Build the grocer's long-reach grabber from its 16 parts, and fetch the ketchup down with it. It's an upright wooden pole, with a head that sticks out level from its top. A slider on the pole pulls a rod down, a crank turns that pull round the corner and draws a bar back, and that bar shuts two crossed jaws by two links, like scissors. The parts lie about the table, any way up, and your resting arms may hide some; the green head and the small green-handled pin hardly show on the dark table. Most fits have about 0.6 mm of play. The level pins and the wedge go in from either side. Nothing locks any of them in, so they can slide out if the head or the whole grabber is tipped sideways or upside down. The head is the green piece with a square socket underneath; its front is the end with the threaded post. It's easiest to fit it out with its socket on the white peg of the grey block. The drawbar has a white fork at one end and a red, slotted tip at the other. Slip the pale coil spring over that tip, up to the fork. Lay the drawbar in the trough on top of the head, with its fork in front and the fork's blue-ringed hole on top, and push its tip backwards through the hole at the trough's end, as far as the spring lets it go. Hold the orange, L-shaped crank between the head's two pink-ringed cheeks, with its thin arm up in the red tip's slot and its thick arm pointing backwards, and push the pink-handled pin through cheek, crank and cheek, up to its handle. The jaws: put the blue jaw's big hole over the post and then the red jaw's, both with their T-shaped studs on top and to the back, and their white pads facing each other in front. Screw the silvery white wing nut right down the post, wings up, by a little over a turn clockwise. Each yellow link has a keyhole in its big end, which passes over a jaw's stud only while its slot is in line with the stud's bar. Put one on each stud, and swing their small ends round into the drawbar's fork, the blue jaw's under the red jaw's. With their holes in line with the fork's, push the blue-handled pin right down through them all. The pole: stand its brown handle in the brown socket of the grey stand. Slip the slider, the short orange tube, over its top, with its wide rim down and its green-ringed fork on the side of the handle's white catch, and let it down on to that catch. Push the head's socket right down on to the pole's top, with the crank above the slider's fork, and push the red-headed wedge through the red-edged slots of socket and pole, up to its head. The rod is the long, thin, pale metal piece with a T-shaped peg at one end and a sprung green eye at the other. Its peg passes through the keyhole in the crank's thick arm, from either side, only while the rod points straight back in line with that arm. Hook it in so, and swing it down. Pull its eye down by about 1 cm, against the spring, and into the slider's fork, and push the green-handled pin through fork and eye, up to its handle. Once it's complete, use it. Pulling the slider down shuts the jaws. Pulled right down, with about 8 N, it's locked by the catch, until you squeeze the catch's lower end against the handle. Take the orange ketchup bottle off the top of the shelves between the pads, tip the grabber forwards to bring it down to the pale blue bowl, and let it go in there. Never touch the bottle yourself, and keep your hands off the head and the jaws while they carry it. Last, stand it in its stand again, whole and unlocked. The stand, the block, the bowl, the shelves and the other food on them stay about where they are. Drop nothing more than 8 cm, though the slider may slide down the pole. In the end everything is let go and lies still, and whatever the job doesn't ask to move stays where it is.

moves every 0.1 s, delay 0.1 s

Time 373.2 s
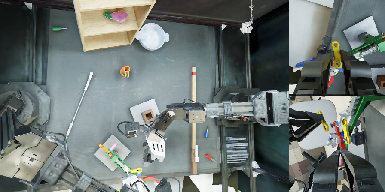C574 R545669198471549418514587547000 L528672180493600497469501595011

L499505495
L498505494
L498506494
L497505495
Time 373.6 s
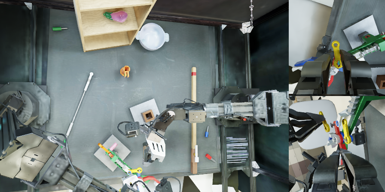C574 R545669198471549418514587547000 L529673180493600497469501595011

L497505496
L496505496
L496505496
L496505497
L496504496
L496504496
L496504496
L496504496
L497504496
L497503496
L499503499
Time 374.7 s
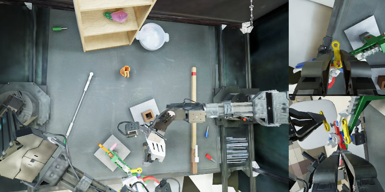C574 R545669198471549417514587547000 L528673179494600497469501595011

L499502500
hold
hold
hold
L499502499
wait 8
L500501500
L499502500499499499490
L499503500
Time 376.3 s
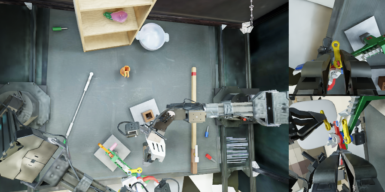C574 R545669198471549418514587547000 L528674178493600497470500595011

L500503500498498498490
L500500500498498498490
L501499501
L501497501
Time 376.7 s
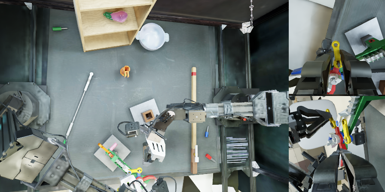C574 R546669198471549418514587547000 L528678178493600497468500595011

L501498501
L501498501
L501500501
hold
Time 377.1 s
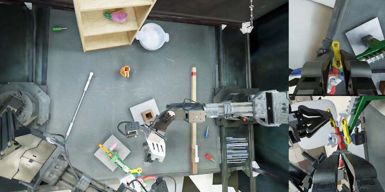C574 R546669198471549418514587547000 L528679178494600497468501595011

L501498501
L501497501
L501498501
L501497501
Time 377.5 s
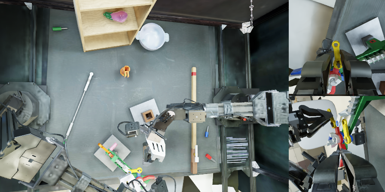C574 R546669198471549418514587547000 L528679178494600496468502595011

L501498500
L501498500
L501498500
L501498501
L501498501
L501498501
L501498501
L501497500
L501498500
L501498500
L501498500
L500498500
L501498500
L500498501500506501490
L499499503500512502490
L499499504500521502490
L500499504499527502490
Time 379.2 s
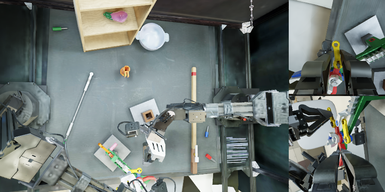C574 R546669198471549418514587547000 L527679179493600497478501597011

L501499505499530502490
L502499505500531502490
L503500505500532502490
L504499505500532502490
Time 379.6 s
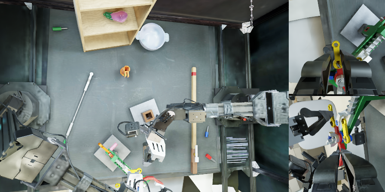C574 R546669198471549418514587547000 L526679180490599499511502599011

L504499504500532502490
L505499504500532502490
L505500504500532501490
L506500503500532500490
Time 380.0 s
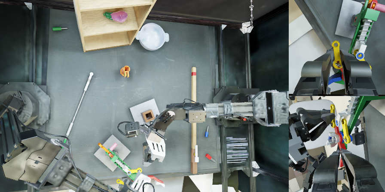C574 R546669198471549418514587547000 L527678183487599504554503584011

L506499503500531500490
L506500502500531500490
L505500501500526500490
L505500501500521499490
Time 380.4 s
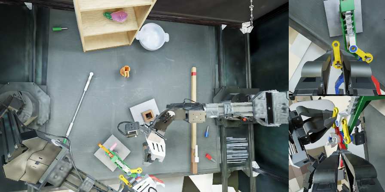C574 R546669198471549418514587547000 L529678185489599508582504557011

L503500499500512499490
L502499499500505499490
hold
hold
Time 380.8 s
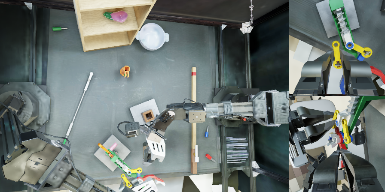C574 R546669198471549418514587547000 L530678185491599510589503546011

hold
hold
hold
L501499499500504499490
L501500499500506499490
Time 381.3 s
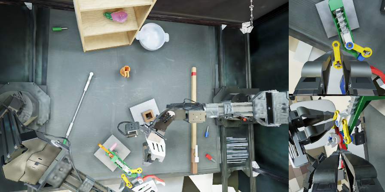C574 R546669198471549418514587547000 L530678185491599510589503545011

L502500499500511498490
L503500500500514498490
L503500502500516498490
L502500503500516499490
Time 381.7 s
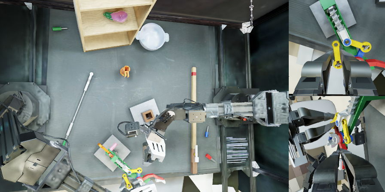C574 R546669198471549418514587547000 L531679184495599511595501531011

L502499504500517499490
L502500504500517500490
L502500504500516500490
L502500505499516500490
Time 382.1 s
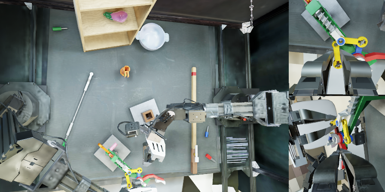C574 R546669198471549418514587547000 L532679185498599512600501509011

L502500504500513500490
L502499504500510500490
L500500504500505500490
L499499503
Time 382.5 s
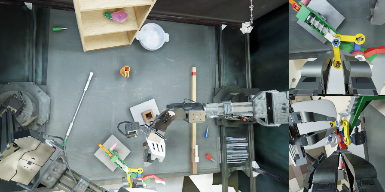C574 R546669198471549418514587547000 L533679185501599512600500493011

L499499503
L499500503
L499499503
L499499503
L499499503
L499499503
L499499503
L499499503
L499499503
L499500502
L499500502
L500499503
L500499503500499501514
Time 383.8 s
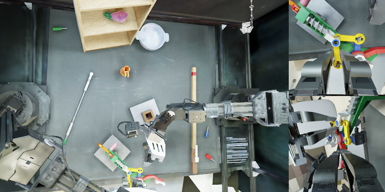C574 R546669198471549418514587547000 L533679186501599511600500492011

L499499502500499501505
L500499502
hold
L501499502
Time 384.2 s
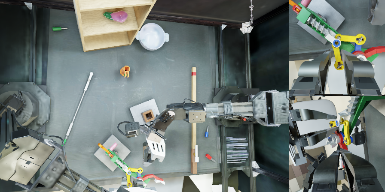C574 R546669198471549418514587547000 L532679186501599512600500492016

L501499502
L501499502
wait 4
L500496501
L500492501
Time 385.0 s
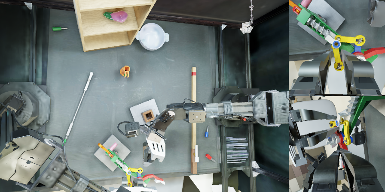C574 R546669198471549418514587547000 L533679186500599512600501492016

L500482500
L502473498
L502471497
L502473497497499498500
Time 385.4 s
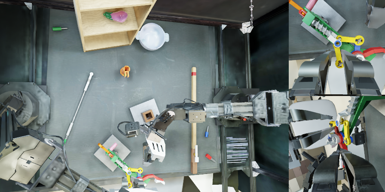C574 R546669198471549418514587547000 L532674187499599513600502493016

L502485497496498498500
L503492497496497497500
L502498497496496497500
L501502497495496497500
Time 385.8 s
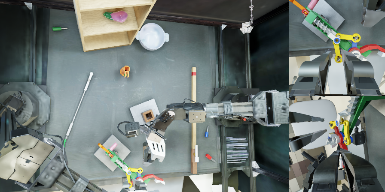C574 R546669198471549418514587547000 L533670186500599510600500494016

L500505498495496497500
L500505499496495497500
L500504499496495498500
L500505498496496498500
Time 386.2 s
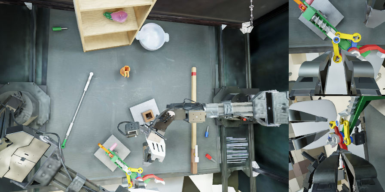C574 R546669198471549418514587547000 L533672186503600506600497498016

L500506498496496498500
L500505498496496498500
L500505498495496498500
L500505498495495498500
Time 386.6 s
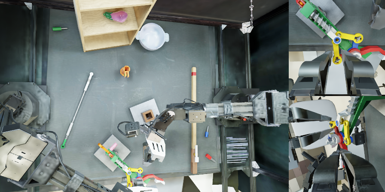C574 R546669198471549418514587547000 L533675185505600502600495503016

L500505498496495498500
L500505498496495498500
L500505498496496498500
L500505497495496498500
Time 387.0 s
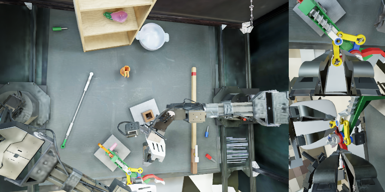C574 R546669198471549418514587547000 L533678184507600498599493508016

L500505498496496498500
L500503498497497498500
L500501499498498499500
hold
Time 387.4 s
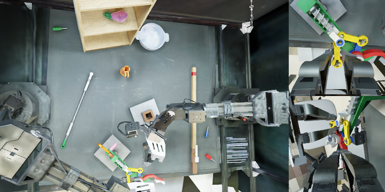C574 R546669198471549418514587547000 L533680184509600495599492511015

hold
hold
hold
L500499500500499499491
L501499500500499499491
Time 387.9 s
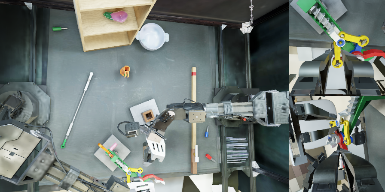C574 R546669198471549418514587547000 L533680184509599494599492512013

hold
hold
hold
L500499499500500500504
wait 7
L500499500501500500500
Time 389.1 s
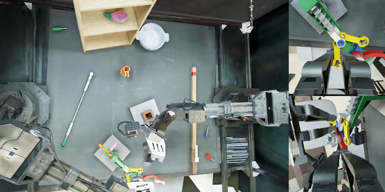C574 R546669198471549418514587547000 L533680184509599495599492513010

L501499500502500501500
L500499499504501503500
L500501498506501504500
L500502498507501505500
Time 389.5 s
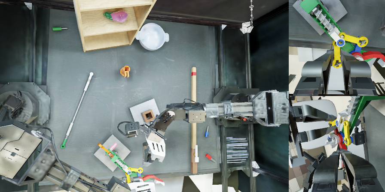C574 R546669198471549418514587547000 L533679185507600497599493513010

L500502498507501505500
L499502497506501504500
L499502497505501503500
L499503497503501502500
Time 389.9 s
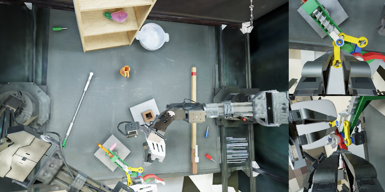C574 R546669198471549418514587547000 L533678185502600504599498513010

L499503497
L499504497
L499504497
L500503496
L500503496
L500503497
